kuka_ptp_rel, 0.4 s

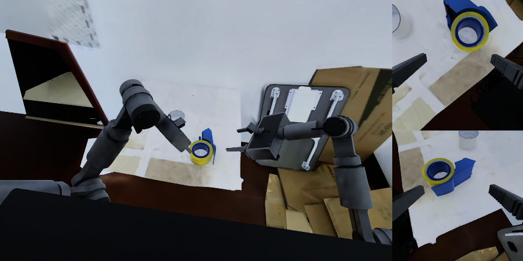R joints 133 -84 -104 -79 51 88 -44, 552 -75 133, 28 66 -70, 92 -38 0, 91. L joints -115 -104 136 -110 -8 117 -11, 509 117 142, 25 -23 -94, -67 -74 0, 91. Torso joints 348. Base. Head 8 52. Camera 141 10 693, 61 9 -79, 14 -99 0

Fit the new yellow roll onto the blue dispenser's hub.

END
